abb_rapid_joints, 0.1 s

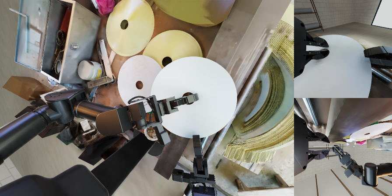R joints 11 -60 56 -89 55 3 -58, 276 -218 153, 76 65 -1, 1 1 100, 27. L joints -22 19 -68 -101 -67 26 -44, 408 -119 156, 53 -48 -70, -52 46 -72, 11. Camera 468 -117 707, -30 28 -91, 48 -79 -40
T_ROB_R: MoveAbsJ [10.7,-60.2,55.6,-88.6,54.8,3.2,-58.2], vmax, fine, tool0;
T_ROB_R: g_MoveTo 27.4;
T_ROB_L: MoveAbsJ [-22.0,18.9,-67.7,-100.6,-67.2,25.6,-43.7], vmax, fine, tool0;
T_ROB_L: g_MoveTo 11.3;

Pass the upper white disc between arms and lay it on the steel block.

T_ROB_R: g_MoveTo 27.6;
T_ROB_L: MoveAbsJ [-22.0,18.9,-67.6,-100.7,-67.4,25.7,-43.6], vmax, fine, tool0;
T_ROB_L: g_MoveTo 0.0;
